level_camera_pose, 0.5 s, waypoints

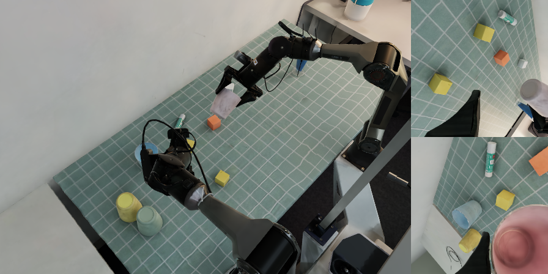R 78 790 657, -62 76 -19, 79 60 -16, 73. L -53 754 439, 12 72 68, -12 -67 73, 86. Camera 985, 0 84 54, 100 0 0
R519697414438576481579560484073 L487689360512572568488433573086

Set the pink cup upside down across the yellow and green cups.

R513688409422555469563569464067 L494680375523554581461429558086
